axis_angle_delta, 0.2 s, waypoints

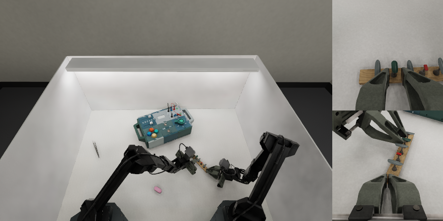R 261 -237 21, 42 72 -56, 86 -51 -2, 0. L 334 -164 34, 50 -69 -53, -81 -59 1, 15. Camera -127 18 975, 67 -1 -74, -1 -100 1

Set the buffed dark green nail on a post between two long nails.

left position: -0.1 0.1 0.1; rotation: -0.82 -0.57 0.06 0.2; gripper: 2.1
